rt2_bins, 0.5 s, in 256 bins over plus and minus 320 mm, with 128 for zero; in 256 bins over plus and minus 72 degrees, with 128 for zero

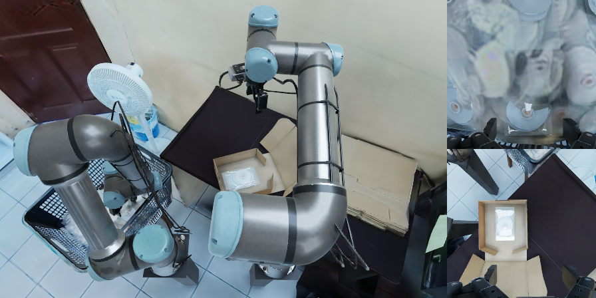R 433 -117 402, 0 0 -100, 96 28 0, 87. L 228 465 -119, -23 8 -97, 82 -52 -24, 87. Camera -181 -35 1064, 54 3 -84, 2 -100 -2

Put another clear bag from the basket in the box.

0 128 128 128 128 128 128 1 125 131 111 130 124 128 12
